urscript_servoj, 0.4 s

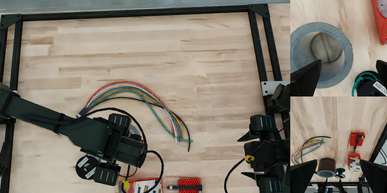R joints 59 73 64 -66 24 56, -179 -268 192, 1 48 -88, -100 2 -1, 79. L joints -20 116 97 -63 -1 -6, -145 68 108, -3 -13 -99, -97 25 0, 68. Camera -234 -5 953, 29 -1 -96, -4 -100 0
servoj([1.0301, 1.2740, 1.1248, -1.1515, 0.4252, 0.9778]) # right
rq_move(3) # right
servoj([-0.3548, 2.0200, 1.6861, -1.0962, -0.0239, -0.1105]) # left
rq_move(38) # left

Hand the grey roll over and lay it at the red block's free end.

servoj([1.0325, 1.2000, 0.9811, -0.9722, 0.5685, 0.9272]) # right
rq_move(18) # right
servoj([-0.3562, 2.0340, 1.6322, -1.0318, -0.0231, -0.1105]) # left
rq_move(106) # left
